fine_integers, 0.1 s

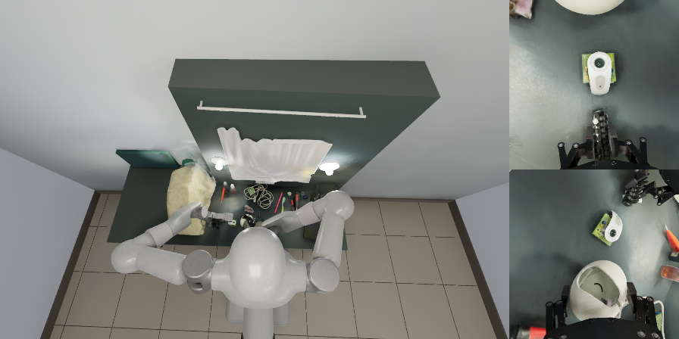R 261 75 62, 28 51 -81, 68 49 54, 67. L 268 250 27, 1 -29 -96, -100 -1 0, 18. Camera 40 7 1332, 41 3 -91, 4 -100 -1
26115,7484,6161,12517,26782,9494,6742,26805,25016,2749,20674,-20577,3154,1846

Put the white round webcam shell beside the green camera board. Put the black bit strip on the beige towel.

25991,7554,5429,12515,26786,9528,2626,26633,25019,2232,20655,-20564,3118,0
